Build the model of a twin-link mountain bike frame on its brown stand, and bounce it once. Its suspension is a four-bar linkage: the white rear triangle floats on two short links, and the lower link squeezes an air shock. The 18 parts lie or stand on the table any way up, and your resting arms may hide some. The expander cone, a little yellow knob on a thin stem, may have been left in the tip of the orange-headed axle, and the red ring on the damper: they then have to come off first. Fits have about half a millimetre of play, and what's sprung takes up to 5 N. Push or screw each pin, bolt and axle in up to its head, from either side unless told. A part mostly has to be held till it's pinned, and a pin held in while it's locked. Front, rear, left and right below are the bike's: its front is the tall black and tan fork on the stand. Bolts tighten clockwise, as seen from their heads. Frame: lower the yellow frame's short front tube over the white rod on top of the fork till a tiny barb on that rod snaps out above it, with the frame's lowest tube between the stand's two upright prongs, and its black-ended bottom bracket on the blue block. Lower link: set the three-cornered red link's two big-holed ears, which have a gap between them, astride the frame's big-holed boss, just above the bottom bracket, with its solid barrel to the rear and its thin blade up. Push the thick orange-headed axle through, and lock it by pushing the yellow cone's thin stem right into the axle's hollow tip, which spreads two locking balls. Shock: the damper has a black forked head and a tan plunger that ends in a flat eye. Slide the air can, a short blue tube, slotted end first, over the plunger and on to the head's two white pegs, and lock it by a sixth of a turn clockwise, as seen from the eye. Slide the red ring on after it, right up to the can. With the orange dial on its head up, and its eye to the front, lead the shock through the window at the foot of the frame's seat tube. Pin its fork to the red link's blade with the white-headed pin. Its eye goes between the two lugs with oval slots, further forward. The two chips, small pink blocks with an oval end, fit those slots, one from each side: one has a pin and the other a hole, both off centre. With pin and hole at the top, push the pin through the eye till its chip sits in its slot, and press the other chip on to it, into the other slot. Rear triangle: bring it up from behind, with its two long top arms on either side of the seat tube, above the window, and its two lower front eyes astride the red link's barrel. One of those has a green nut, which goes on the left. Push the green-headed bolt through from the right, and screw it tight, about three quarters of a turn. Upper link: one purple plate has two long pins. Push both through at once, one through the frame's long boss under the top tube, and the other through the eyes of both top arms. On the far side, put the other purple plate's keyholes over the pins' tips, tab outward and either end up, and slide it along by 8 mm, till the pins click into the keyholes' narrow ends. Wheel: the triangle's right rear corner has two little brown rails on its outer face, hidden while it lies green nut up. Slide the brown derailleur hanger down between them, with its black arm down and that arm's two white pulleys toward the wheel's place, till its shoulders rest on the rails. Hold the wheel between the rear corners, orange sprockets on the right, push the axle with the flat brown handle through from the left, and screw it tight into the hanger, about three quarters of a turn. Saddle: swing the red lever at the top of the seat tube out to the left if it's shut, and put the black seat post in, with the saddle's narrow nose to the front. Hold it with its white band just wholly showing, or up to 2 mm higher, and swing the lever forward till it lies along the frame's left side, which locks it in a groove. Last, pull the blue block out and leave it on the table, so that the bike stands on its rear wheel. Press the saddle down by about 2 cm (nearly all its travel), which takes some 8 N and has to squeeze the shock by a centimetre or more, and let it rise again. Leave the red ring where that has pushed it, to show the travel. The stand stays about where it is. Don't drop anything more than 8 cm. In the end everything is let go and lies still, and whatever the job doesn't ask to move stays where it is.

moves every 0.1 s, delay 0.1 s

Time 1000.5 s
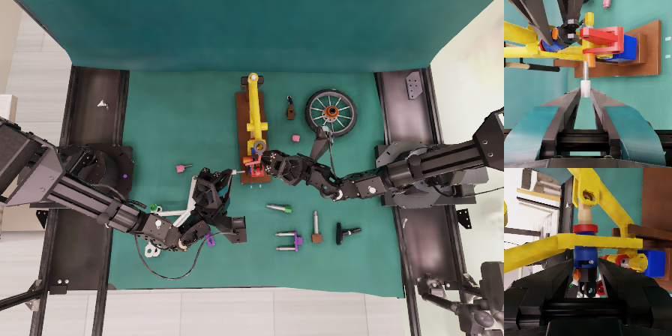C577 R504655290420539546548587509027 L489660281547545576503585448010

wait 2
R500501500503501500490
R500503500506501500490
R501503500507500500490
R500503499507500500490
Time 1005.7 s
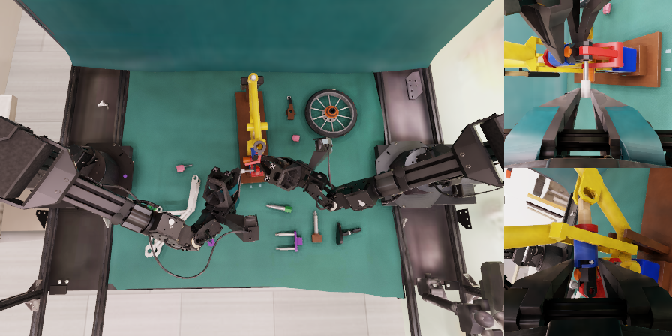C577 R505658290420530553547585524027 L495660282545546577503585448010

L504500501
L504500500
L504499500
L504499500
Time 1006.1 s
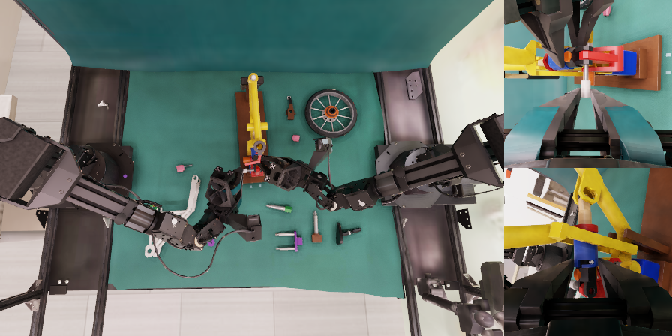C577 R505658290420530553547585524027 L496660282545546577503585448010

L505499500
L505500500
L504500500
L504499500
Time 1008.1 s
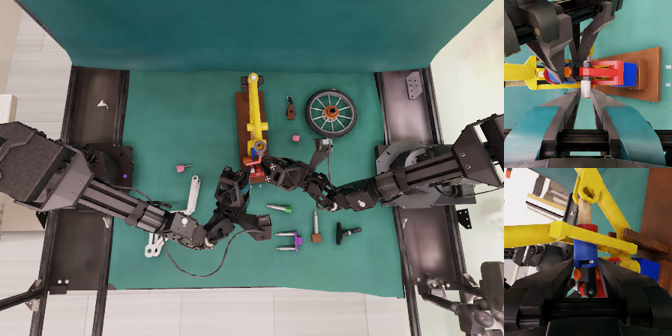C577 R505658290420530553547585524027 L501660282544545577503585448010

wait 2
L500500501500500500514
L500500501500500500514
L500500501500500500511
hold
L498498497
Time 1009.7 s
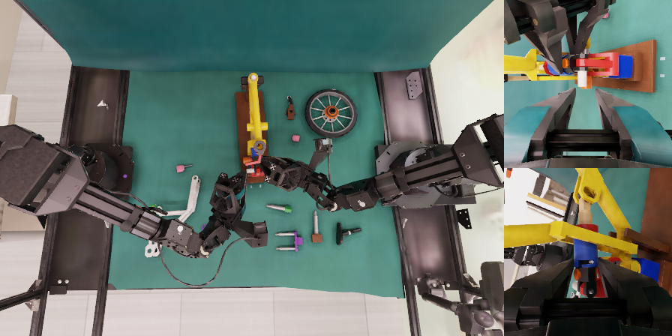C577 R504658290420529553547585524027 L498659278543545578502586449022

L496488488
L497489490
L498490492
L499491494
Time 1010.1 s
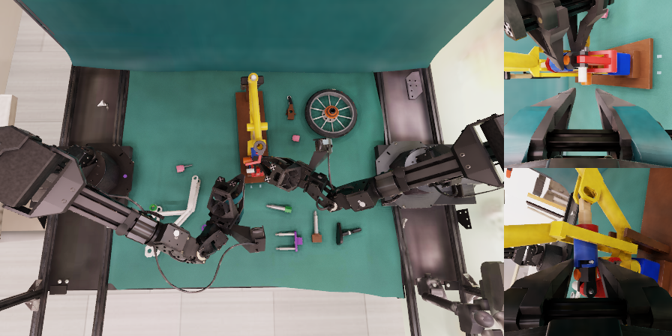C577 R504658290420529553547585524027 L497658276543545578502586449022

L499491495
L499492495
L499492495
L500493496
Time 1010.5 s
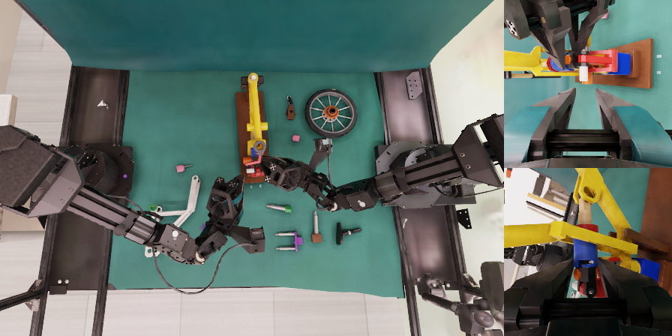C577 R504658290420529553547585524027 L497657275544545578503586448022

L500496498
hold
hold
hold
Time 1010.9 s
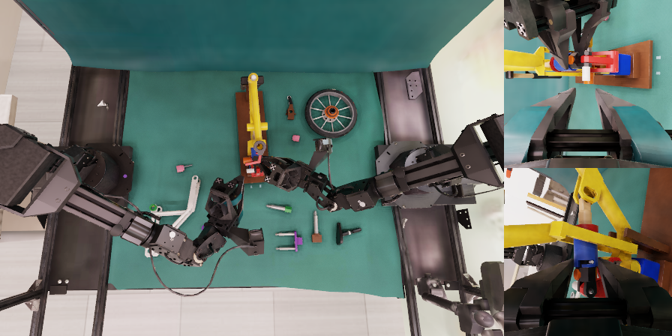C577 R504658290420530553547585524027 L496656275544545577503585448022

hold
R500500501
R500498501
R500498503499501499490
R500497504
R500496504498501500490
R500495505498501500490
R500495506
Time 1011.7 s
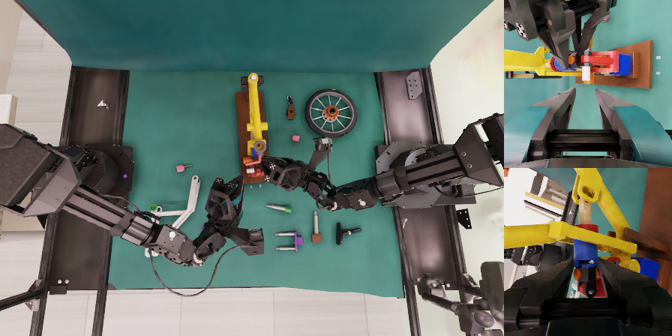C577 R505658290421531552548584523027 L496656275544545577503585448022

R500494505498501501490
R500495505
R500495504
R500495504
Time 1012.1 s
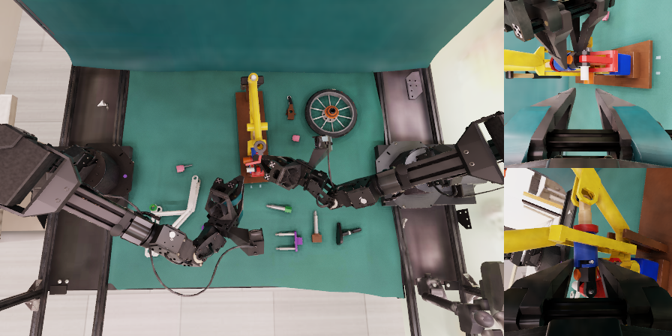C577 R505658291421532552549585522027 L496656275544545577503585448022

R500495503
R500496503
R500497503
R500498502
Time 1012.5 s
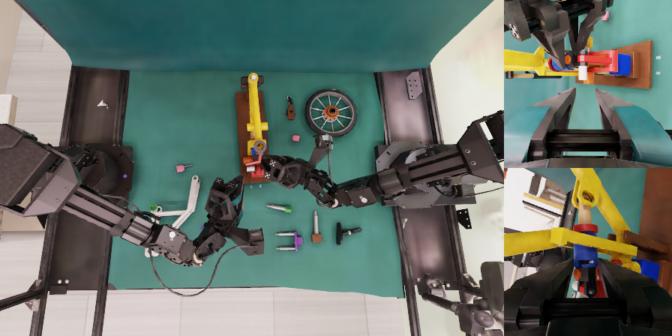C577 R505657291421532552548585521027 L496656275544545577503585448022

R500498501
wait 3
L494495508497496500516
L488490515494493501516
L480485524490489502509
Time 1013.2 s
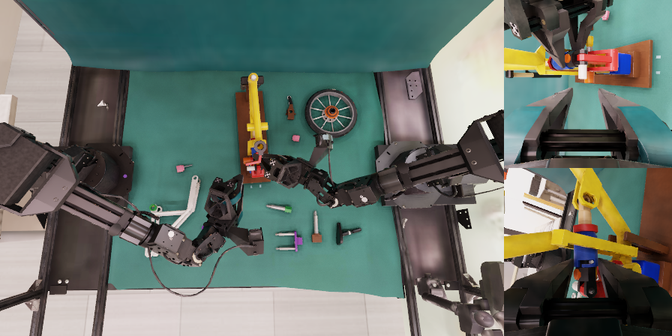C577 R505657291421532552548585521027 L495654275543548577504584445037

L475484531488487502500
L480491526492489502500
L478493523491490502500
L473493523489489503500
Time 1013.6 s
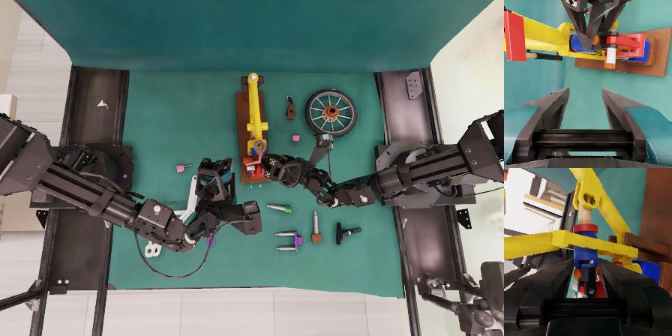C577 R505657292421532552548585521027 L490648283534556575511577437038

L477494520491491503500
L474493521490490503500
L470493519487490503500
L476496515490492502500
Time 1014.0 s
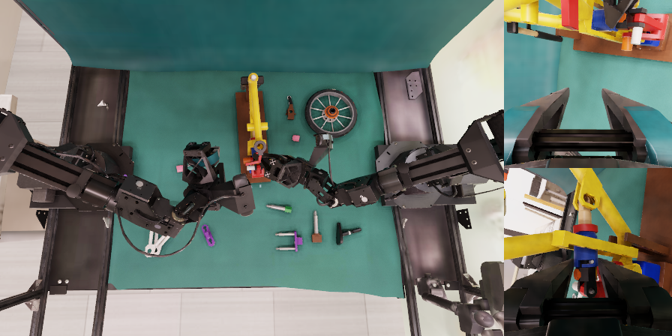C577 R505657292421532552548585521027 L482643288526566570517569429038

L474495515489491502500
L469495514486491502500
L463492514483490501500
L461493513482490501500
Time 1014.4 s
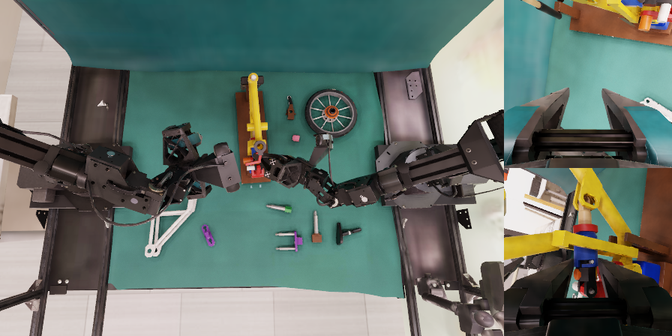C577 R505657292421532552548585521027 L471638294520578559527554420038

L464503507482493503500
L468511504481495504500
L479529500484498508500
L488542497487500510500
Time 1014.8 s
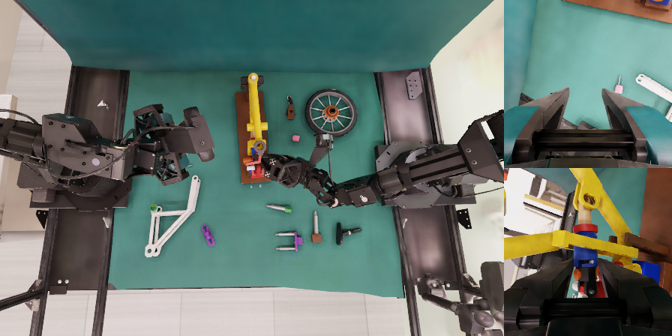C577 R505657292421532553548585521027 L460638295515589543531537412038

L493548495490502512500
L493550495490502512500
L492553496489502512500
L492552496489501512500
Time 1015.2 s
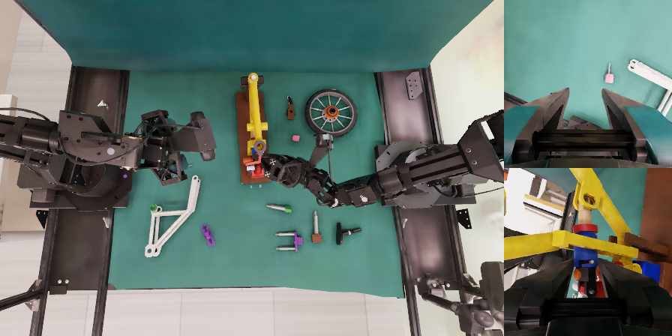C577 R505657292421532553548585521027 L458649294509594533525529408038

L489551496489500511500
L486551495488499511500
L485549494488498510500
L484546494489497510500
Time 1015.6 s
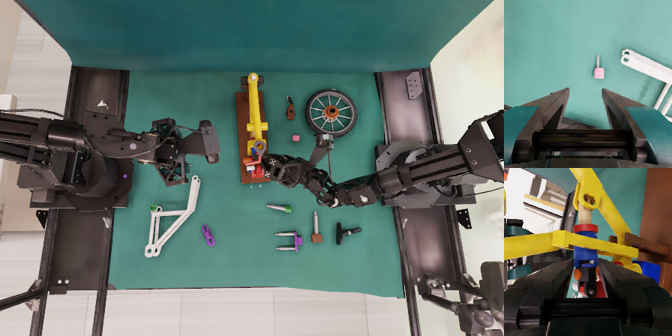C577 R505657292421532553548585521027 L455663292501598520522519404038

L485540495490497508500
L485535496491497507500
L486530497492497507500
L488525497494497506500
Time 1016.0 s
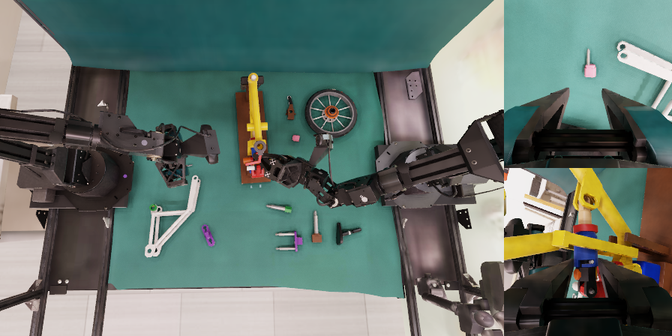C577 R505657292421532553548585521027 L451673291496599510523511403038

L490521497495497506500
L490520497495498505500
L489519498495498505500
L489518498496498505500
